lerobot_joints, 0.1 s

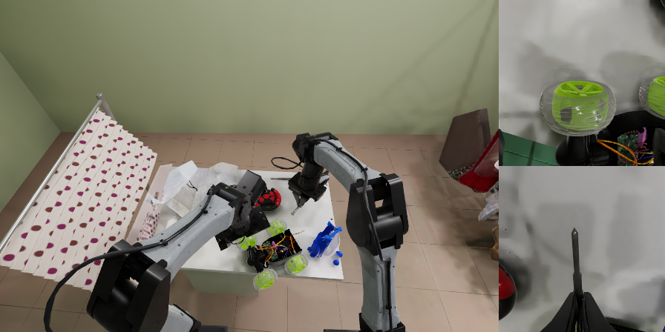R joints 17 126 107 -76 -8 56, 381 -90 69, -12 10 -99, -64 -77 -1, 6. L joints -30 84 61 -55 -2 -55, 256 91 98, 19 -7 -98, 42 -89 15, 97. Camera -84 54 788, 65 3 -76, 3 -100 -1
{"right_j1.pos": 16.9, "right_j2.pos": 125.8, "right_j3.pos": 107.4, "right_j4.pos": -76.5, "right_j5.pos": -7.8, "right_j6.pos": 56.1, "right_grip.pos": 6, "left_j1.pos": -29.9, "left_j2.pos": 84.3, "left_j3.pos": 61.0, "left_j4.pos": -55.0, "left_j5.pos": -1.9, "left_j6.pos": -55.4, "left_grip.pos": 99}

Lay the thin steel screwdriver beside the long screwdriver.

{"right_j1.pos": 16.9, "right_j2.pos": 127.2, "right_j3.pos": 112.0, "right_j4.pos": -74.1, "right_j5.pos": -7.9, "right_j6.pos": 69.3, "right_grip.pos": 0, "left_j1.pos": -29.9, "left_j2.pos": 84.3, "left_j3.pos": 61.0, "left_j4.pos": -55.0, "left_j5.pos": -1.9, "left_j6.pos": -55.4, "left_grip.pos": 100}
